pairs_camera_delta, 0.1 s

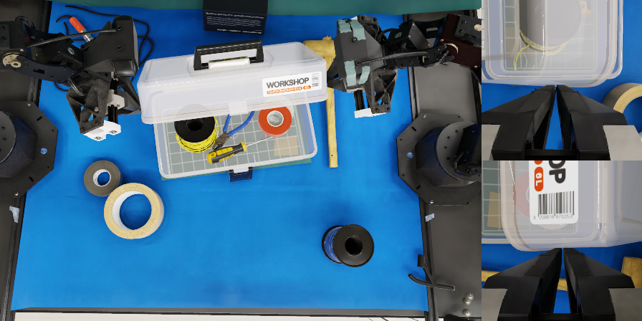R 154 -139 640, -55 9 83, -15 -99 0, 0. L -177 -90 617, 46 23 85, 14 93 -33, 0. Camera 793, 5 -20 -98

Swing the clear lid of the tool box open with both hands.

R: position x=-12 y=-33 z=-16 rotation rx=-0.6 ry=-2.0 rz=+0.5 | L: position x=+2 y=-40 z=-19 rotation rx=+0.1 ry=+2.3 rz=-1.5
